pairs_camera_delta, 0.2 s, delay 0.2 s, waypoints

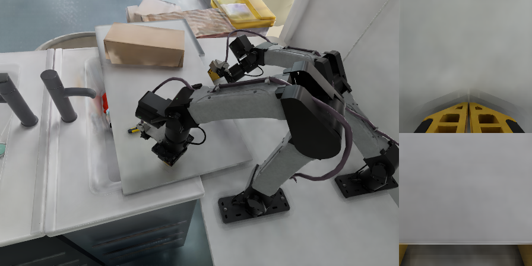R 51 -173 936, -81 52 25, -33 -78 53, 94. L -87 70 689, -24 51 83, 55 -63 55, 0. Camera 663, 11 -58 -81

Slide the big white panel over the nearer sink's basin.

R: position x=-39 y=+19 z=-37 rotation rx=+0.5 ry=-2.5 rz=-0.1 grip=+1 | L: position x=-20 y=+16 z=-6 rotation rx=-1.1 ry=-0.3 rz=-3.5
